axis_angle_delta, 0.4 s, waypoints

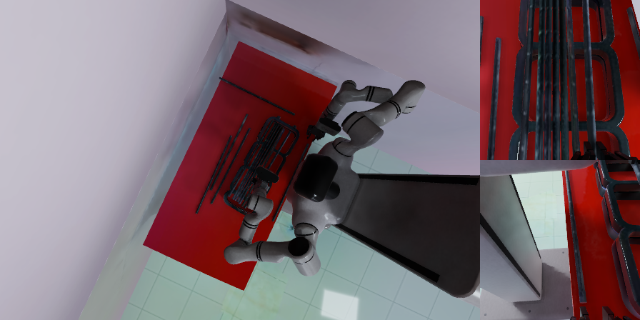R 49 -231 55, -1 51 -86, 100 -3 -3, 24. L 191 71 92, -1 -24 -97, -100 9 -1, 10. Camera 302 68 1326, 2 -4 -100, -91 -42 0

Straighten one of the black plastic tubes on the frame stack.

right position: -0.7 2.5 -1.2; rotation: 0.23 -0.64 0.73 2.3; gripper: 2.5
left position: 0.0 0.0 0.0; gripper: 0.0
